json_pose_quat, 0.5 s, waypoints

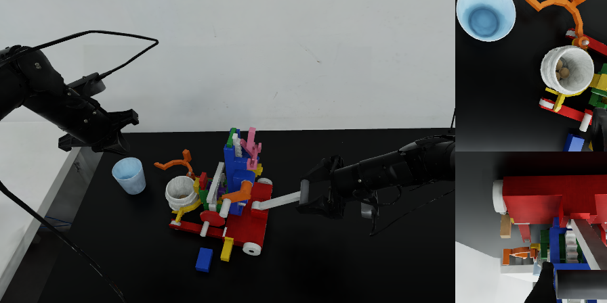R 356 -118 133, 19 74 -64, -97 26 1, 68. L 394 238 256, 31 -25 -92, 13 -94 30, 0. Camera 20 25 635, 68 3 -73, -1 -100 -4
{"right": {"position": [0.356, -0.118, 0.133], "rotation": [0.333, -0.552, 0.719, 0.260], "gripper": 0.068}, "left": {"position": [0.394, 0.238, 0.256], "rotation": [0.142, 0.975, 0.088, 0.145], "gripper": 0.000}}

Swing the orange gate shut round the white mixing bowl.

{"right": {"position": [0.356, -0.119, 0.133], "rotation": [0.332, -0.552, 0.719, 0.260], "gripper": 0.027}, "left": {"position": [0.420, 0.230, 0.250], "rotation": [0.125, 0.979, 0.044, 0.153]}}
